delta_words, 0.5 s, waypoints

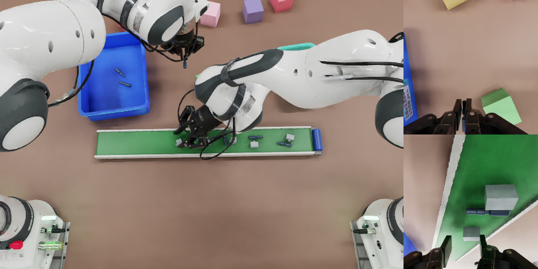R -86 984 341, -67 70 -24, 35 1 -94, 40. L -71 905 592, 0 100 5, 100 0 3, 7. Camera 1038, -2 94 34, 100 2 0

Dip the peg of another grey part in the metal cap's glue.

R right 102 up 42 away 70 tipaway 5 cw 1 tipright 14 close 1 L left 8 down 8 near 39 tipnear 1 ccw 3 close 7
